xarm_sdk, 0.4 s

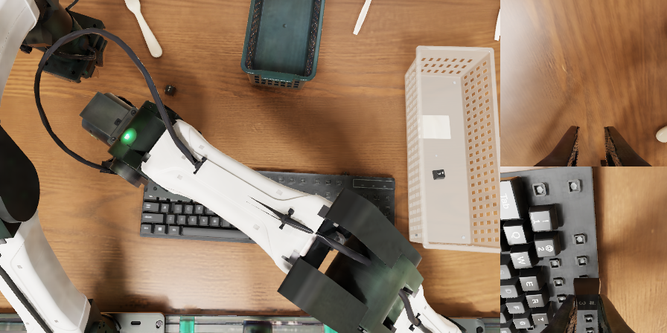R 265 125 66, 9 1 -100, 99 -13 8, 14. L 441 287 74, 3 0 -100, 94 -33 3, 19. Camera 133 3 719, 21 2 -98, 1 -100 -2
right.set_servo_cartesian([265.1, 124.8, 65.7, 175.2, -1.4, 82.8])
right.set_gripper_position(134)
left.set_servo_cartesian([441.3, 287.0, 74.2, 178.0, -0.4, 70.9])
left.set_gripper_position(174)

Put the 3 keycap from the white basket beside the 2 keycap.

right.set_servo_cartesian([261.3, 126.6, 60.9, 174.6, -0.9, 84.3])
right.set_gripper_position(77)
left.set_servo_cartesian([441.4, 287.0, 74.2, 178.0, -0.4, 70.8])
left.set_gripper_position(162)
